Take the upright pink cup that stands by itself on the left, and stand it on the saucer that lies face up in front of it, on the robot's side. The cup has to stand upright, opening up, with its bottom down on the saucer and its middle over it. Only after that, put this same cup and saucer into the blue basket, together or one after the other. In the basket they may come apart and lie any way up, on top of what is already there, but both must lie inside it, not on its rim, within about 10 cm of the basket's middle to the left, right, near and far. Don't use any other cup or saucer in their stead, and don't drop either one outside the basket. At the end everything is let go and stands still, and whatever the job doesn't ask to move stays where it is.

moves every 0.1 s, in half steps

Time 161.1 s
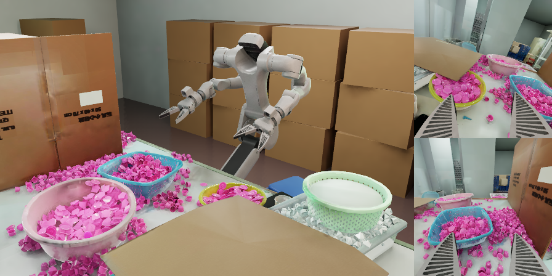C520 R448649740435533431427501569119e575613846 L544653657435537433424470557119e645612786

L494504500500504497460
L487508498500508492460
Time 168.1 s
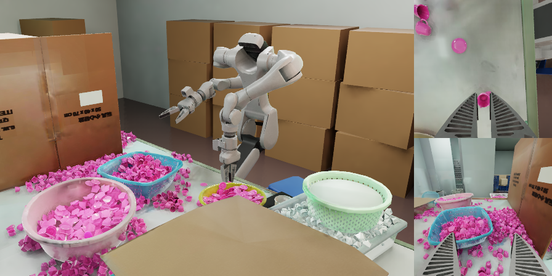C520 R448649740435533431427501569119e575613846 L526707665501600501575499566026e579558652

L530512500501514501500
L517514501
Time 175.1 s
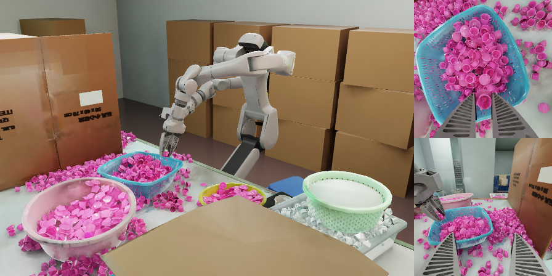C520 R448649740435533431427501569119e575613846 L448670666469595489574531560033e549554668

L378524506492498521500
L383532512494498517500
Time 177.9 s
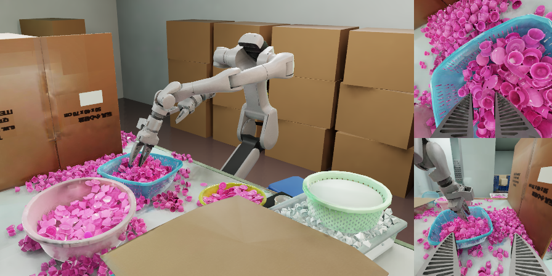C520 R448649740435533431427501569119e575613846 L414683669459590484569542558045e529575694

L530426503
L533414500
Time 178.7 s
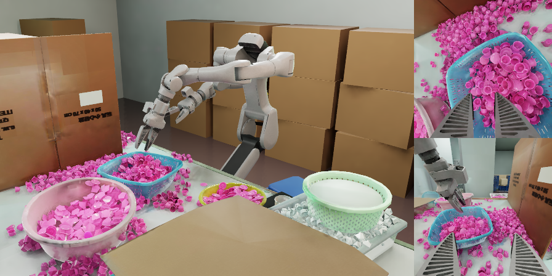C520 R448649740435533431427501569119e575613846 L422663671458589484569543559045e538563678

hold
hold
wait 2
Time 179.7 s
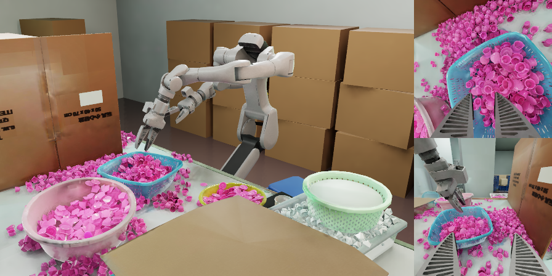C520 R448649740435533431427501569119e575613846 L422663671458589484569543559045e538563678

hold
hold
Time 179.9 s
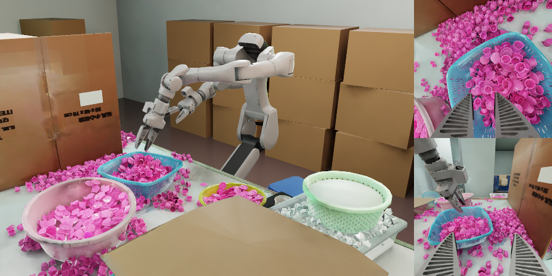C520 R448649740435533431427501569119e575613846 L422663671458589484569543559045e538563678

done
